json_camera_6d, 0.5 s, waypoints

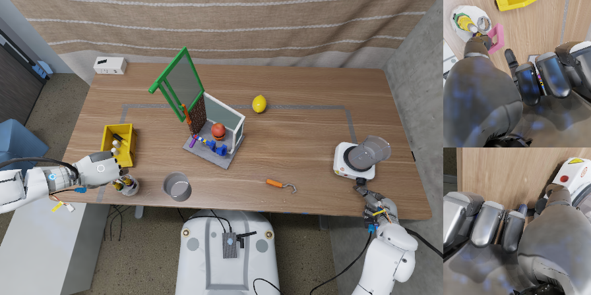R 514 162 832, -40 -33 86, -80 -33 -50, 42, tips -58 -136 238, -55 -189 239, -26 -143 137, -5 -145 133, 14 -152 126. L -352 90 734, -27 4 96, 79 -56 25, 27, tips -60 150 217, -59 187 218, -29 154 120, -8 155 117, 11 162 110. Camera 863, -2 -42 -91
{"right": {"position": [0.514, 0.162, 0.832], "rotation": [-0.448, 0.885, 0.127, -0.800, -0.333, -0.499], "gripper": 0.042, "thumb": [-0.058, -0.136, 0.238], "index": [-0.055, -0.189, 0.239], "middle": [-0.026, -0.143, 0.137], "ring": [-0.005, -0.145, 0.133], "little": [0.014, -0.152, 0.126]}, "left": {"position": [-0.352, 0.090, 0.734], "rotation": [-0.548, -0.828, -0.117, 0.792, -0.559, 0.246], "gripper": 0.027, "thumb": [-0.060, 0.150, 0.217], "index": [-0.059, 0.187, 0.218], "middle": [-0.029, 0.154, 0.120], "ring": [-0.008, 0.155, 0.117], "little": [0.011, 0.162, 0.110]}}

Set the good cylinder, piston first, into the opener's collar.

{"right": {"position": [0.514, 0.162, 0.832], "rotation": [-0.448, 0.885, 0.128, -0.800, -0.333, -0.498], "gripper": 0.045, "thumb": [-0.058, -0.136, 0.238], "index": [-0.055, -0.188, 0.238], "middle": [-0.026, -0.143, 0.137], "ring": [-0.005, -0.145, 0.133], "little": [0.014, -0.152, 0.125]}, "left": {"position": [-0.345, 0.089, 0.704], "rotation": [-0.547, -0.828, -0.120, 0.792, -0.559, 0.245], "gripper": 0.030, "thumb": [-0.059, 0.151, 0.217], "index": [-0.058, 0.186, 0.217], "middle": [-0.029, 0.154, 0.120], "ring": [-0.008, 0.155, 0.117], "little": [0.011, 0.162, 0.110]}}
